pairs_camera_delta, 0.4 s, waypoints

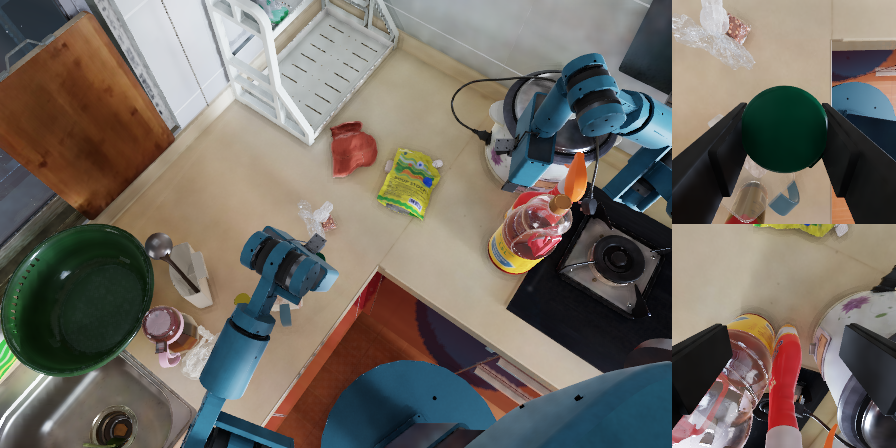R 352 -108 959, 0 37 93, 27 -90 36, 72. L -43 80 976, 24 14 96, 78 56 -28, 39. Camera 1074, 0 -38 -92

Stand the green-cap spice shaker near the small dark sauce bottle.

R: position x=+2 y=+0 z=+2 rotation rx=+0.0 ry=+0.1 rz=+0.1 | L: position x=-10 y=+59 z=-68 rotation rx=-3.3 ry=+2.2 rz=-5.6 grip=-5
